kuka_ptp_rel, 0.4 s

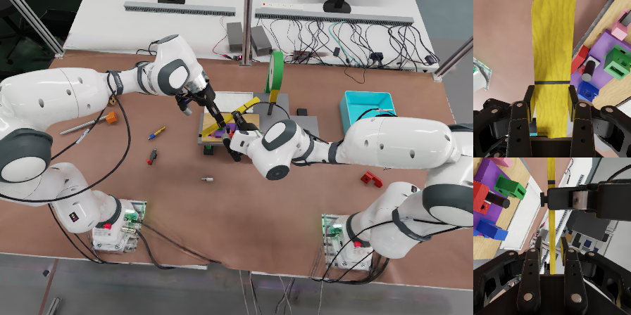R joints 63 -3 1 -132 -104 146 20, 362 10 331, 82 39 -42, 25 41 88, 26. L joints -48 -3 6 -122 -32 123 -147, 346 69 316, -20 -41 -89, 81 44 -39, 37. Camera -163 -22 1113, 41 2 -91, 7 -100 1

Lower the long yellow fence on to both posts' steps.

R: PTP_REL {A1 0.10, A2 -0.03, A3 -0.15, A4 -0.02, A5 -0.13, A6 0.08, A7 -0.34}
R: GRIP(0.0)
L: PTP_REL {A1 -0.01, A2 0.00, A3 0.00, A4 0.00, A5 0.00, A6 0.03, A7 -0.05}
L: GRIP(0.0)
